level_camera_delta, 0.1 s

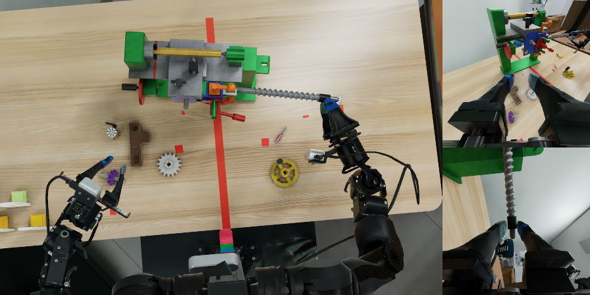R 232 1292 207, -46 -7 89, 10 -99 -2, 19. L -224 1245 69, 50 26 83, 86 0 -52, 28. Camera 1470, 0 100 8, 100 0 0

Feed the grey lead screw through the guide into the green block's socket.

R502497502499496495481 L500500500500500500501
